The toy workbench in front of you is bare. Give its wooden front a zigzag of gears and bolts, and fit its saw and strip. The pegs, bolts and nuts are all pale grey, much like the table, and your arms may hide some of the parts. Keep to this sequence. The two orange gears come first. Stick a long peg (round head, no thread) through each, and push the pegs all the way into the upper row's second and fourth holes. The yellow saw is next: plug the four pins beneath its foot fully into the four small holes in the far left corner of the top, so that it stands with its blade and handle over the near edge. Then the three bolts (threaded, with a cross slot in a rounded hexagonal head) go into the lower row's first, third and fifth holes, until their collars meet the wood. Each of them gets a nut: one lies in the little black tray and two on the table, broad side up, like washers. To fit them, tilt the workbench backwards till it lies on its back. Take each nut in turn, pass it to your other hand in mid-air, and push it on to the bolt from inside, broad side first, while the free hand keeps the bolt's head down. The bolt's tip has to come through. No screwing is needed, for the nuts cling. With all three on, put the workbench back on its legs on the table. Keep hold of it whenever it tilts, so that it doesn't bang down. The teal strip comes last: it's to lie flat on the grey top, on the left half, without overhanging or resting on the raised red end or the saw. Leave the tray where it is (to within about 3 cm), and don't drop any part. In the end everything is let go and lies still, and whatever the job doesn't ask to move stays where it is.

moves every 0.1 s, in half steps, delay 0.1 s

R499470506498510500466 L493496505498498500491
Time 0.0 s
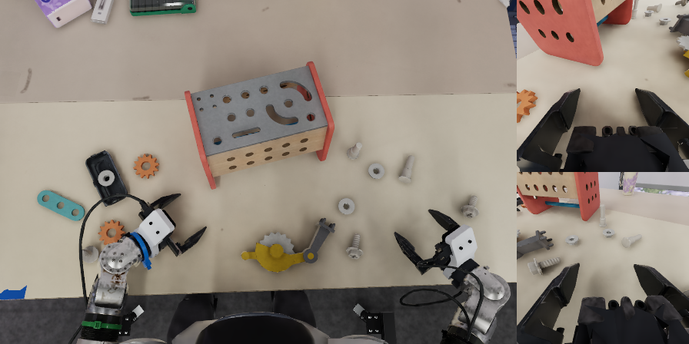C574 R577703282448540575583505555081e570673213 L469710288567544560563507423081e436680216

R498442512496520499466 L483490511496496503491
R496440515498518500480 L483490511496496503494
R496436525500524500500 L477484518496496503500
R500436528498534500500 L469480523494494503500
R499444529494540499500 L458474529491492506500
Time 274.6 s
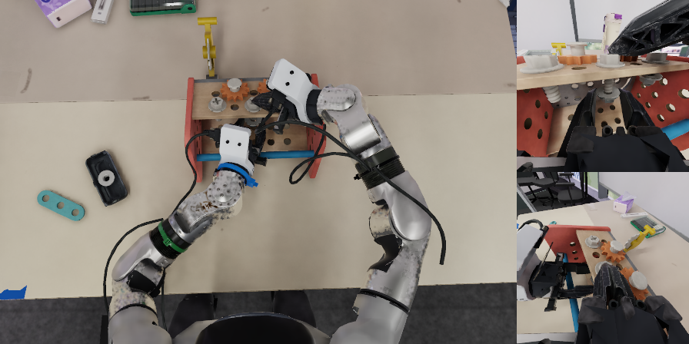C574 R500670330419550529534501594000e552646274 L500683329527525593596490475032e452677257

L499480506512498496490
L499480506512498496490
L501482506512498496490
L501478508514498496490
L501482506512498496490
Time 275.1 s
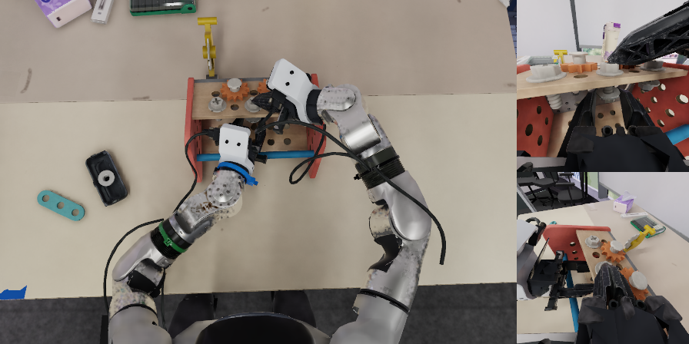C574 R500670330419550529534501594000e552646274 L500680330526517595596490475032e452677257

L501488504506498497490
L500490502
L500490502
L502490502
L502490502
L500492502
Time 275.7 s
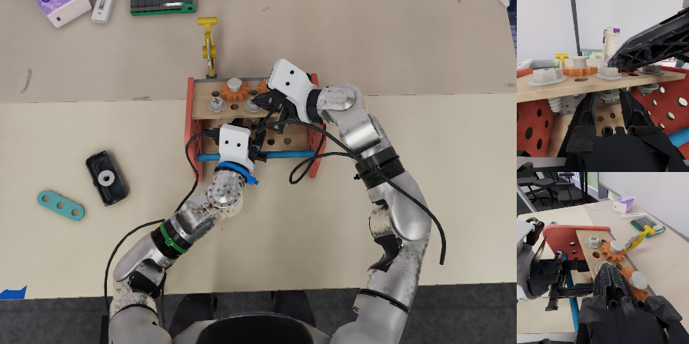C574 R500670330419550529534501594000e552646274 L500680330526516595596490475032e452678257

L500492502
L500494502
hold
hold
R500496500500500500540 L500498500500500500514
R500490500500500500540 L500498500500500500513
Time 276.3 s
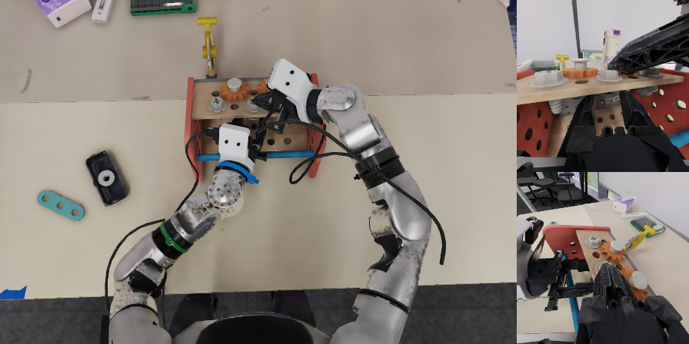C574 R500670331419550530535500594005e553646274 L500679330526515595596489475032e452678257

R497486494498496500535 L502500500500502500510
R499482496500498502515
R498460500507498505500 L497498482
R502450500507498505500 L491496467
R507444495509500505500 L485494442
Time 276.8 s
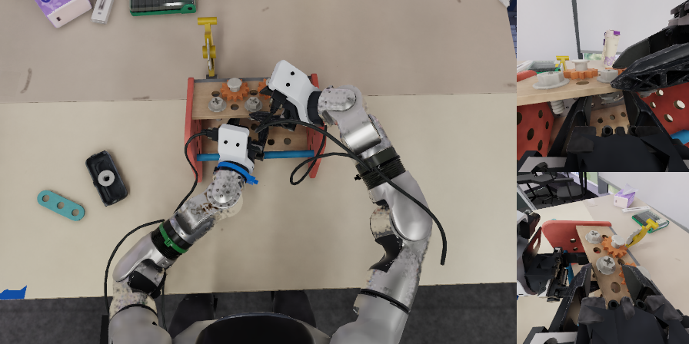C574 R501671329420553528535504594045e554646273 L499678328526514596596489475043e451678256

R506444489511500506500 L484494426
R500452490511500506500 L490500441
R496462486513502506500 L485502442494512501500
R499470484515506506500 L472508438490518502500
R499470480515504506500 L467506432490520500500
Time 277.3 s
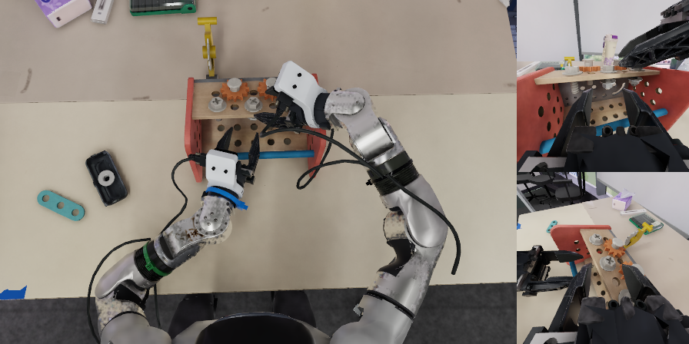C574 R504668326421553532538500592045e558644271 L493676316529514595596490473043e442678248

R495472479515504506500 L471504432489528496500
R497472480515504506500 L463504433487532496500
R497472482515504506500 L464502441487530496500
R497470482515506508500 L466500441487532494500
R499472480517506507500 L462502437487532494500
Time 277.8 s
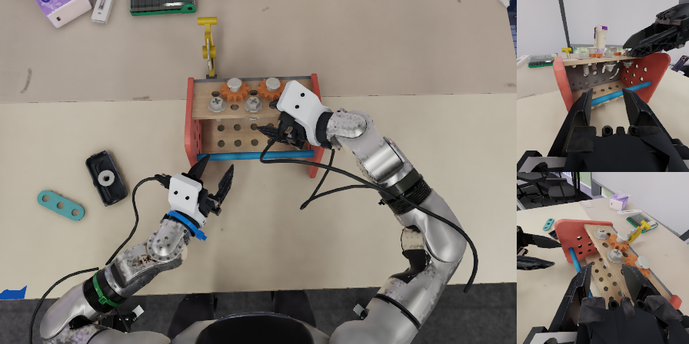C574 R505669321423551538542496590045e564646266 L485676303548520586588487454043e427669234

R497470482515506506500 L461502444489528494500
R495468485517504505500 L457500448491526491500
R497470484515506506500 L449506449491524491500
R501476484515506506500 L436512454489522494500
R499474482515506508500 L431518473495512493500
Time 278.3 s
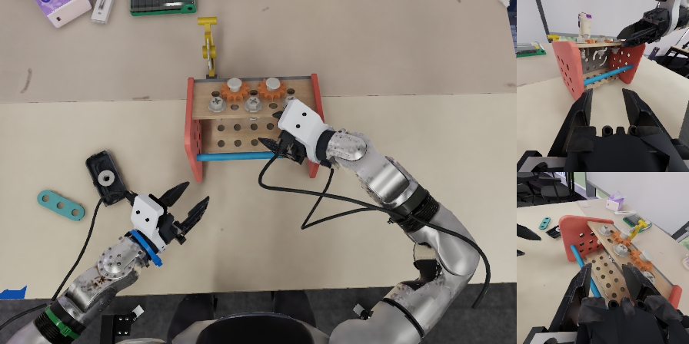C574 R506670316426550545547491588045e569647262 L474678290565525572576479438043e419656221

R501474484517506507500 L425530488497500492500e506498461
R499470484517506507500 L418540495497492492500e510520464
R496468490515502506500 L441536495495494497500
R496472490515504506500 L444544505494488499500
R500476490515506506500 L441552513494480499500
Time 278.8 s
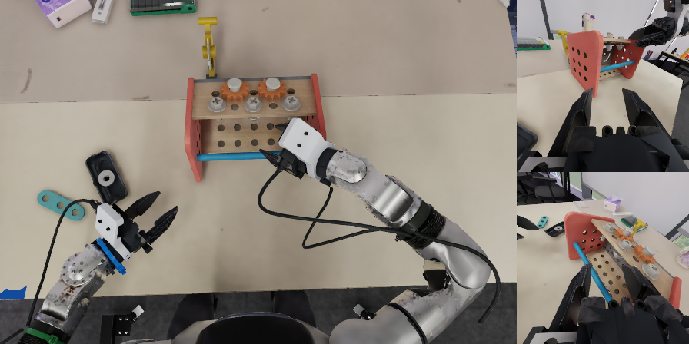C574 R506670312427547550550486585045e572648258 L461682289566519573575476439043e420656214

R502478486515506506500 L430566519493474497500
R499474492513504506500 L447554509492482499500
R498476490515504506500e508508485 L443554511487486506500
R500480488515506506500e509510482 L437554514480488513500
R504480485517506505500 L428558520478486516500
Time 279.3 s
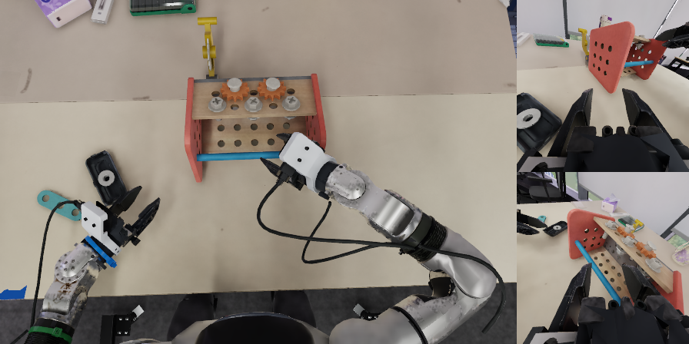C574 R507672308429545555554485583045e574649254 L450690295556521581583476449043e422660216

R506480485521508503500 L429554513471492523500
R505484481521510503500 L429546511466498530500
R504488475521510505500 L436538506461504535500
R504490473521510505500 L442532503461506535500
R504490473523510504500 L447528498461508533500
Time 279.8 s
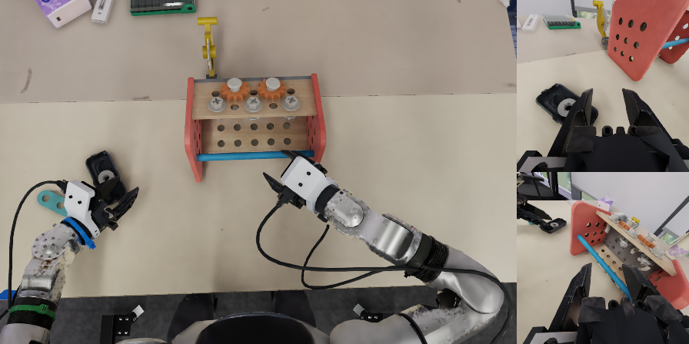C574 R509676302434541563560479577045e577651248 L439696300550546573586485451043e419656224

R502490473523510502500 L449526496463508534500
R504494473521510503500 L448524494463508534500
R503498471521508503500 L448520492463508534500
R503500471519508503500 L448522490461506535500
R502496475519506503500 L447522488465504532500
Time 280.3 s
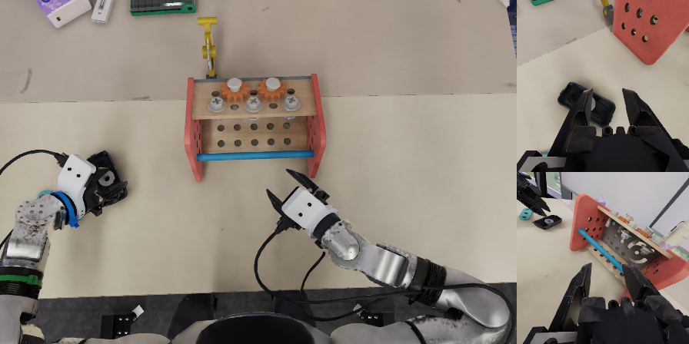C574 R510679296439535571566472570045e578653243 L434696303545568558582494443043e419650233

R499492482517504503500 L453524483470500525500
R499490484515504504500 L455520485473500523500
R498492486512504502500 L462516488475500520500
R495492485511502504500 L462512490477500520500
R496492488509500505500 L464514488480498517500
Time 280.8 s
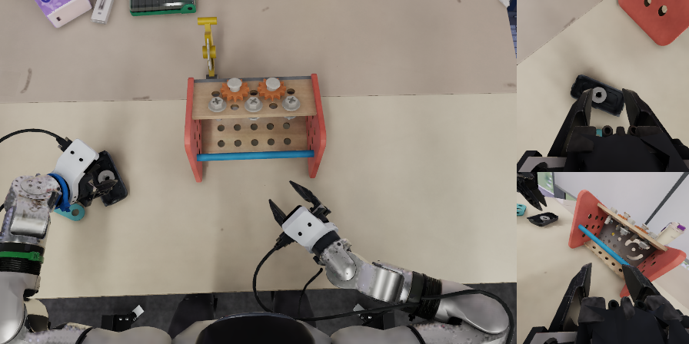C574 R512681292443530577569467564045e579655239 L429697304534584542578499437043e420648241

R498494486509500503500 L466512489482498515500
R496490486509502505500 L468512491482498515500
R496492486509502505500 L468510491484498515500
R494490491507500505500 L472510488487496510500
R495486495505498503500 L478508487491494506500
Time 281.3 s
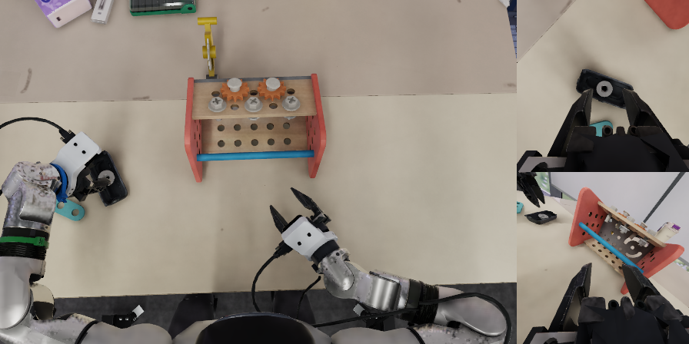C574 R512682289445528579571465562045e579656238 L426698304528590534575501434043e421647245

R493484497505498503500 L482506489494492501500
R493486497505498503500 L484504490496492501500
R496488499 L487504492496492501500
R493488497503498506500 L489502494498494500500
R496488499 L491500495
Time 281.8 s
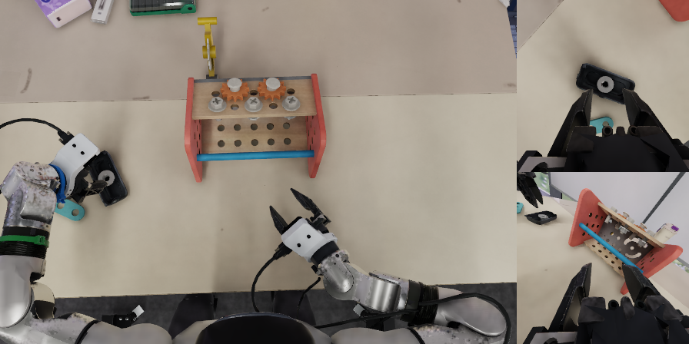C574 R512682289445527579571465561045e579656238 L424699303526591531577501436043e421647246

R498492498 L496500499
hold
hold
hold
hold
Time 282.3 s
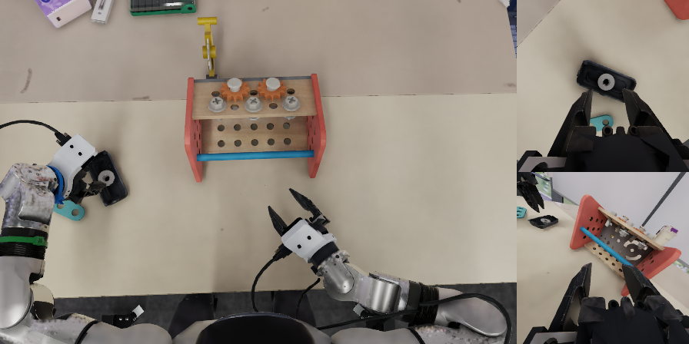C574 R511681289444526579571465561045e579656237 L423699302526591531577500436043e422648246

L503514504500500500510
L505526507500500500510
L503530508498500500506
L501530506
L501528504
L503522506
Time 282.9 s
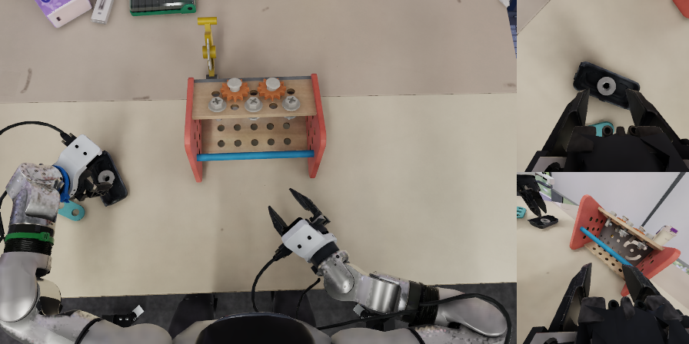C574 R512681289444526579571465561045e579656237 L425704304527591531578499437053e423650247

L503518506
L501520504
L503520504
L503518506
L503512504
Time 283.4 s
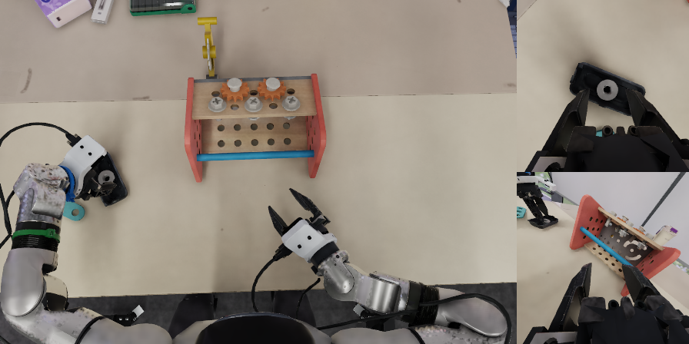C574 R512681289444526579571465561045e579656237 L425707305527591531578499437053e424652248

L500508500
L502504502
L502504502
L500504500
L502504500
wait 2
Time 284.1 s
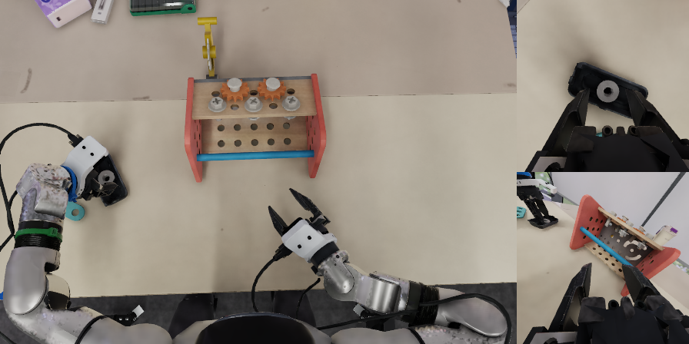C574 R512681289444526579571465561045e579656237 L425708305526592531578499437053e424653249

hold
hold
hold
R497498505502498498500 L500500502500500500460
R493496507504496497500 L500500500500500500460
R489492510504494497500 L500500500500500500461
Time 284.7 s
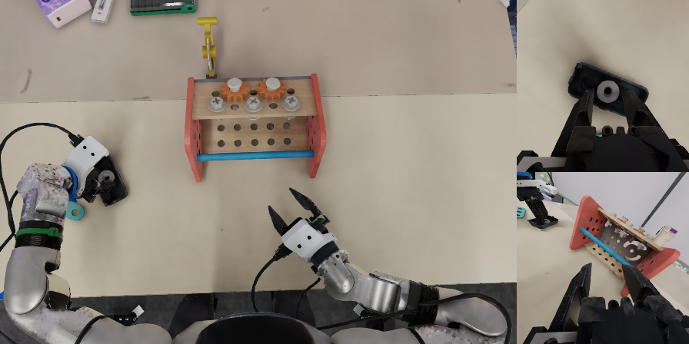C574 R511680289444525579570464562045e579656238 L425708305526592531577500436032e424653249

R486492512504494497500 L500500498500500500469
R482490517506492497500 L498500498500500500469
R482492517504490497500 L498500498500500500469
R482492517506490497500 L498482498
R480490517506490497500 L498464498
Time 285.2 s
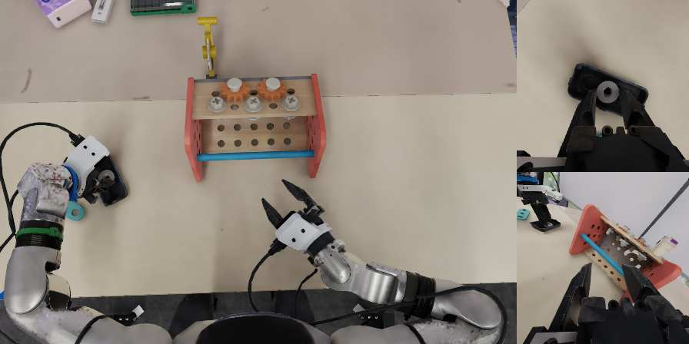C574 R508677293439522576565460564045e578657241 L425708305525592531577500437032e423652248

R482494513506492497500 L519444495505498493490
R485496510505492495500 L543434491508498485490
R487500506506492497500 L553436489509498480490
R486500504504492497500 L563442488511498478490
R486502500504492497500 L572448484514496473490
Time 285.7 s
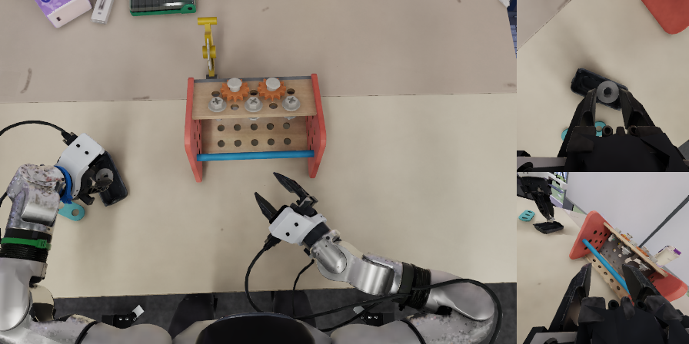C574 R505676295435520573561456566045e576659244 L429697303530589535579498438032e421647244

R484500501506492497500 L578448481514496471490
R483504497506492497500 L585448484516496471490
R483506495506494497500 L587450488516496473490
R485508494506494497500 L589456486514496473490
R485510492506492497500e495502509 L589460488514498475490
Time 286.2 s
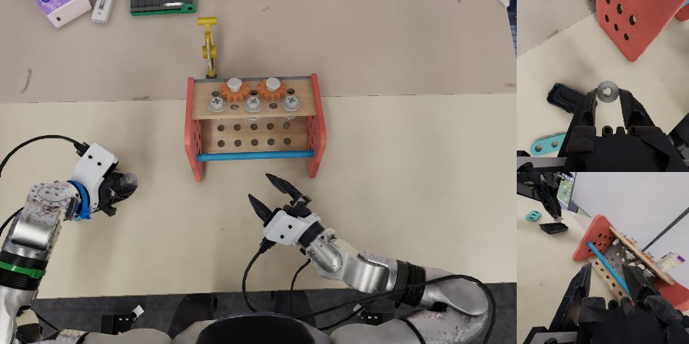C574 R502677294431519570556453568045e575660245 L444689298543579544580489442032e419645237

R486510490506492497500e497502507 L589468486515498477490
R484510486506492499500 L591474487513498478490
R486512486506494499500 L593480485511496478490e506548501
R485512484506492499500 L593486485509496480490e509554507
R485514484506492499500 L588492482509498480490
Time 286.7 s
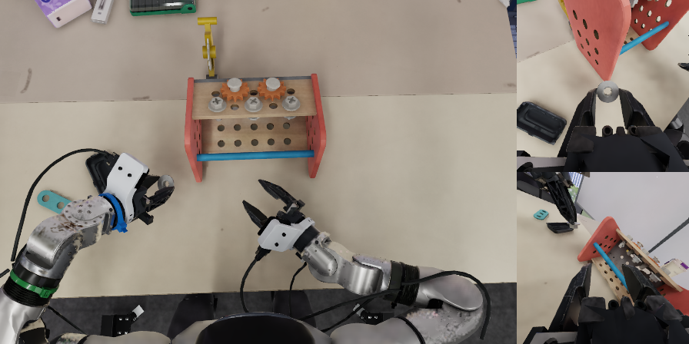C574 R499679291428517567552449568045e575662246 L463684296552567553580482443032e419650235

R486512486504492499500 L586494482507498483490
R486510488504494499500 L584494482507498483490
R488508490504494499500 L576496482504498485490
R490508489 L562498482504500487490
R492506491 L550500486502500489490
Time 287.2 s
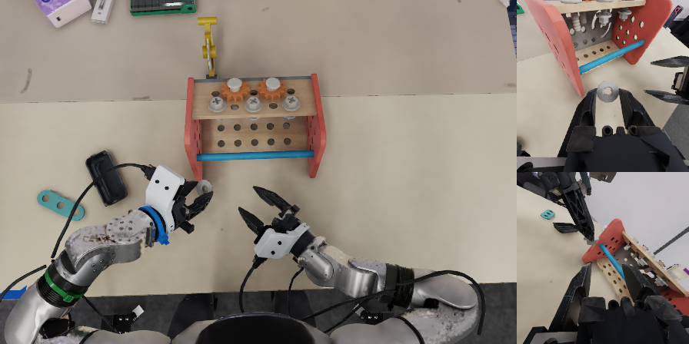C574 R497681289426515565548445568045e574664245 L480683293557557559580477445032e423661238

R491504491500496500500 L542500487503500491490
R491504495 L537498490501500492490
R493504495 L531498489501502492490
R493504495 L529498489501502494490
R495502495 L525500490
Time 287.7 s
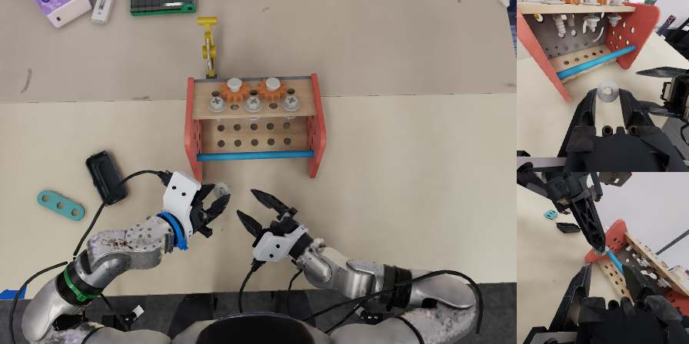C574 R496682288425515564547445569045e574664245 L487683292559554560580474445032e425666240

R495502495500498500500 L525500490501502494490
R495502497 L523498492501502494490
R495502497 L521498493
R495502497 L515500494
R495502497 L511498494
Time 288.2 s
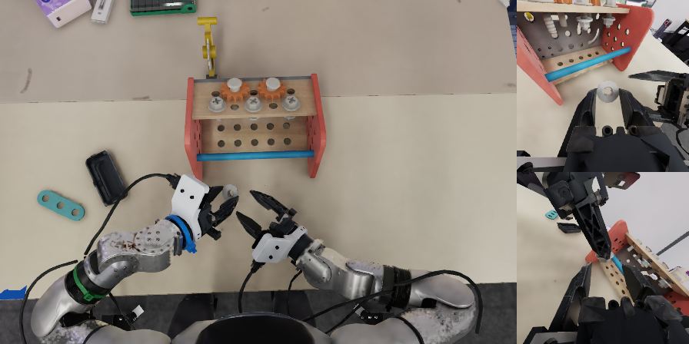C574 R495682287424515564547445569045e573664245 L490683292560552561579473445032e427668241

L507498495
L507498495
L509498492
L509498494
L505500495
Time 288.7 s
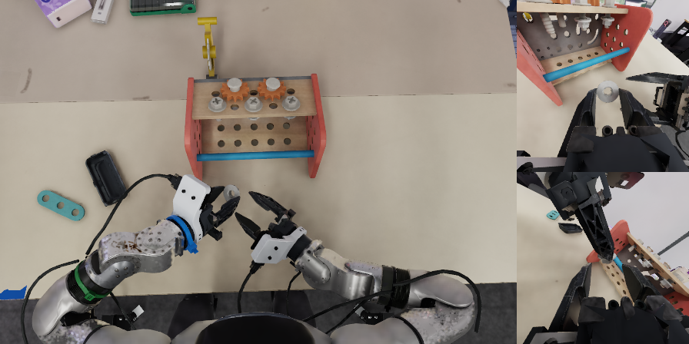C574 R495683287424516563547445569045e573665246 L491682291560552561579473445032e427668241

L504500497
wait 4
R491500508502500500500
R486500514504500501500
R488502514
R492506513
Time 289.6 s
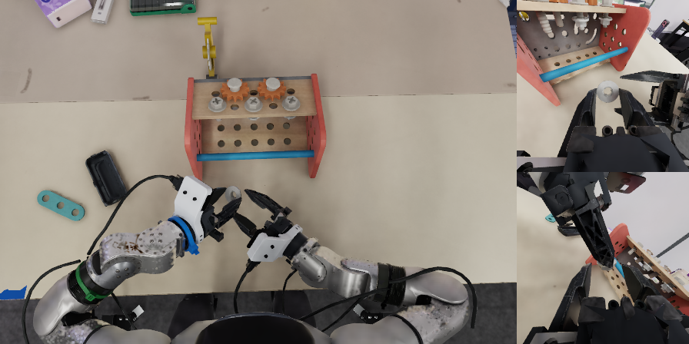C574 R493682288424513563547444568045e572666247 L491683291561552560578473444032e427668241

R492504511
R492506511
R492508511
R490508512
R491506509
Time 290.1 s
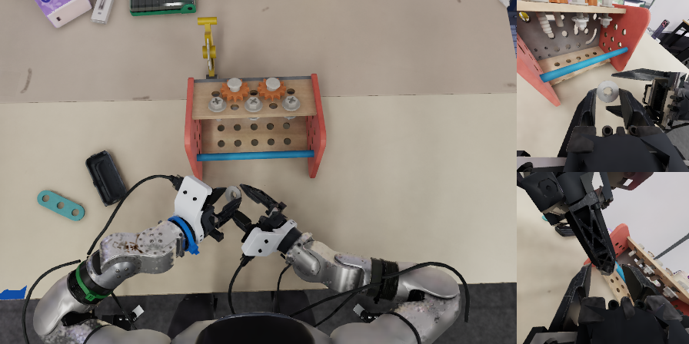C574 R491682291424513564547444568045e570668249 L491682291561552560578473444032e427668241

R497506507
R501506504
R502504502
hold
hold
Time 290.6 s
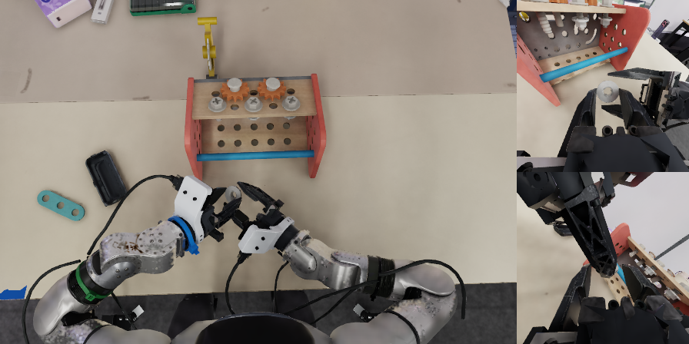C574 R490683291424513564547443568045e569669250 L491682291561552560578473444032e427668241

R502504502500500500460
R502506502500500500460
R502504502500500500468
R502504502500502500468
R502504502500502498469
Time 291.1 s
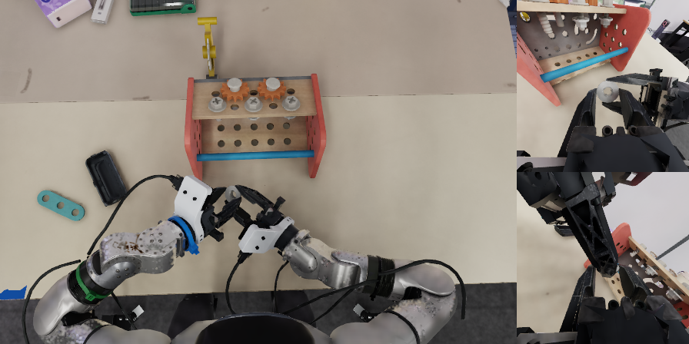C574 R490683291424513563547444568032e569669250 L491682291561552561579473445032e427668241

R502504502
R502504502
R502504502
R502504500
R502504502
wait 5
L500500500500500500514
L500500500500500500514
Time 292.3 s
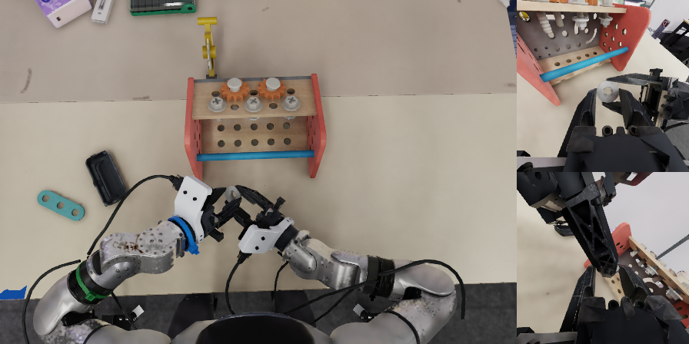C574 R490683291424513564547444568032e569669250 L491683291561552560579473444033e427668241

L500500500500500500512
R493488493501496506490
R493488493501496506490
R495492495
R497494496
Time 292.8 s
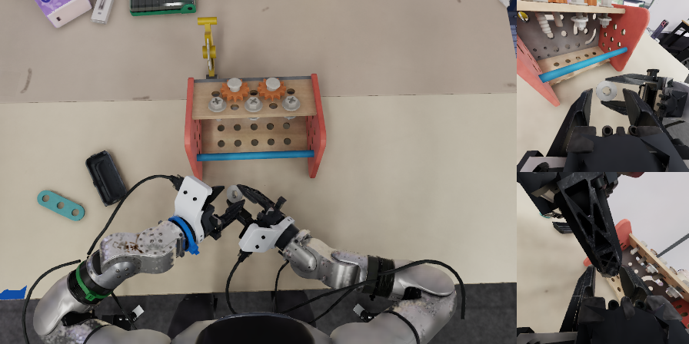C574 R490684292424514564547444568032e569669249 L491682291561551560578473444044e427668241

hold
hold
L490492489
L481486481
R500502500496508503490 L472468478502504498500
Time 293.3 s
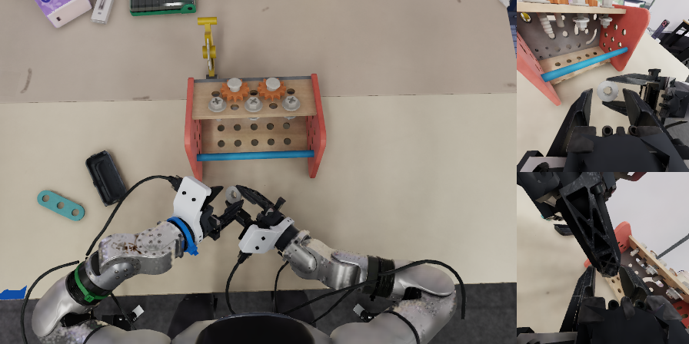C574 R490684291424514564547444568032e568670249 L489682290560552561579473445044e426666240

R500500498491514508490 L473454482503508495500
R497502496486522512490 L487440508509516494500
R495500495480528515490 L503434532513522492500
R495500495478532516490 L508438549513524492500
R497500494478534516490 L502448552509524494500
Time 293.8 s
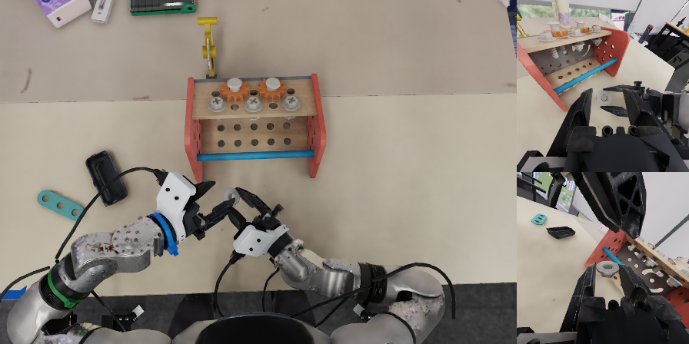C574 R489683290434514574563456564032e564675248 L489668292571543555568475432044e423659242

R499502496478534516490 L505460554508524499500
R499504494476532516490 L511466553508524501500
R498504502476530516490 L514478550509524503500
R499502508475530518490 L516486550507524505500
R500500524473526521490 L518492550507524507500
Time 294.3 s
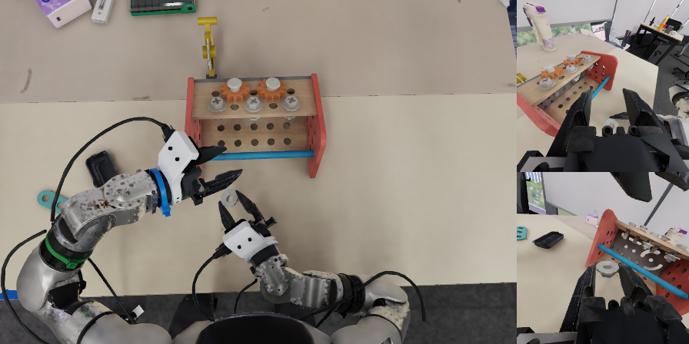C574 R489683290450518585581474553032e554684245 L493659301582538543553481417044e427655253

R502502536471522521490 L520496549508524509500
R503498556473514523490 L509504553508520511500
R503496570476506524490 L499506559510516513500
R501494567481500521490 L492508554508512511500
R497494567483498523490 L483510555508508511500
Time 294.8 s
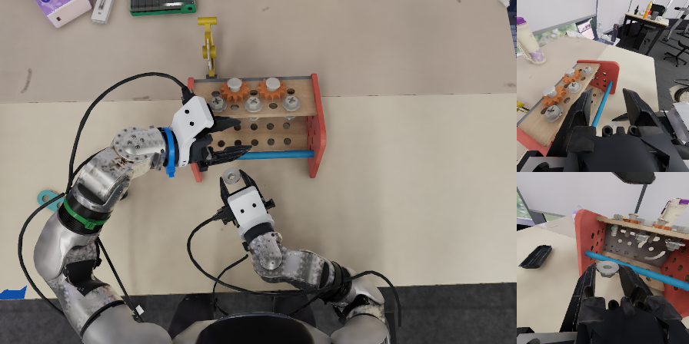C574 R490681303459527587590499543032e546686247 L497658312586541530537489408044e434650263

R491494572483496523490 L471512559506506511500
R490496566485496521490 L467510558508502511500
R483504557490496514490 L461512559508500511500
R475510549493496509490 L456512556506498511500
R474510541497496507490 L460510551506498509500
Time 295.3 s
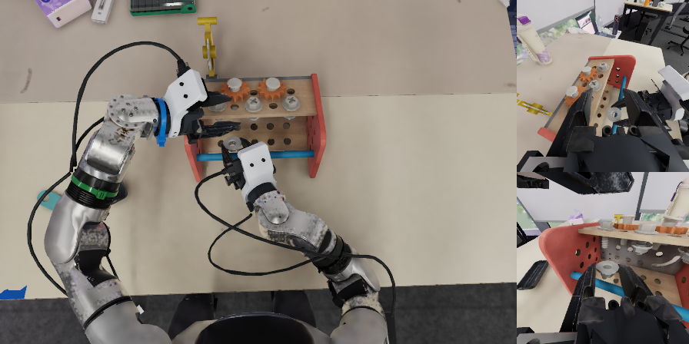C574 R489681316454529584589512544032e544683253 L491661322585545528534495406044e438647267

R477510532 L464510542504498510500
R477508524 L471510535503500508500
R475504520 L476508528503500508500
R480502515 L477506524503498506500
R482498511 L482502517503498506500
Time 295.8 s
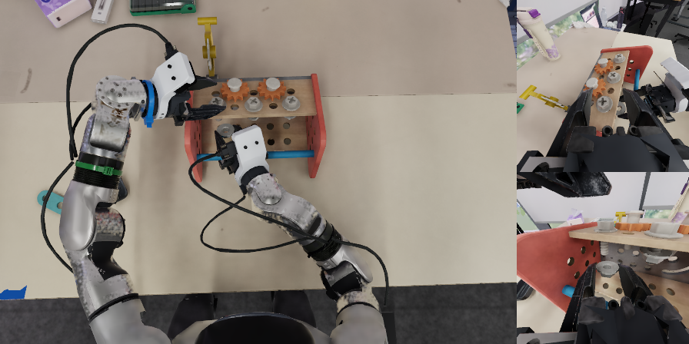C574 R486684323454530583589515544032e540681257 L485664330582549529535498406044e444645271

R481496509 L489502510
R479496509 L494504503
R480498511 L500506500
R480498511 L500510498
R483496509 L500506500
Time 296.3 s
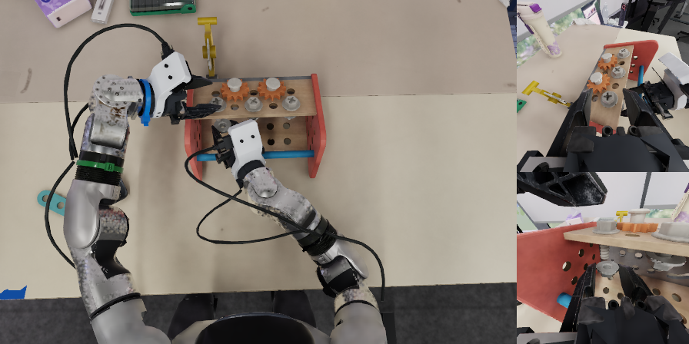C574 R485685326454530583589515544032e539681258 L484666331581550529535498406044e445645271

R485494505 L498498500
R486492500 L496494503
R486490498 L498494502
R485490496 L496494503
R485490496 L496494503
